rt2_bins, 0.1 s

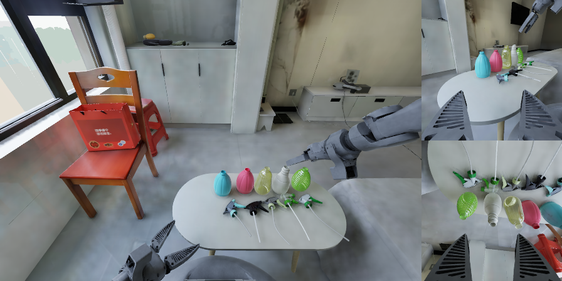R 557 -341 254, 56 11 -82, -20 98 -1, 101. L 343 125 90, 74 -62 -26, -64 -76 0, 119. Base. Camera 41 23 734, 81 1 -59, 0 -100 -1

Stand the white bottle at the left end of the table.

0 134 127 116 127 128 127 126 128 128 128 128 128 128 3 128 128 128
